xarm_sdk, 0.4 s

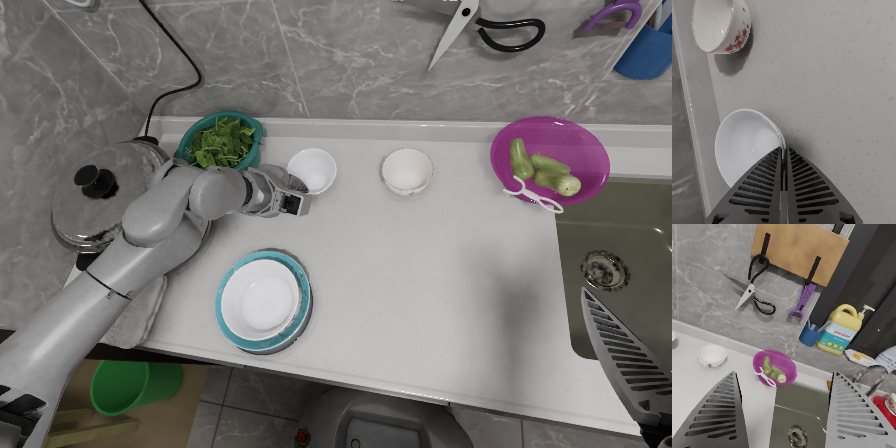R 455 -242 369, 92 -8 -37, 6 -93 35, 118. L 709 234 54, 49 -14 -86, -83 21 -51, 4. Camera 357 1 694, 39 20 -90, 16 -98 -15
right.set_servo_cartesian([454.9, -241.7, 368.8, 136.6, -59.1, 43.0])
right.set_gripper_position(838)
left.set_servo_cartesian([708.8, 233.9, 54.5, -149.2, -0.6, -104.8])
left.set_gripper_position(32)

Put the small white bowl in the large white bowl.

left.set_servo_cartesian([709.7, 236.3, 102.4, -149.1, -0.1, -105.0])
left.set_gripper_position(0)
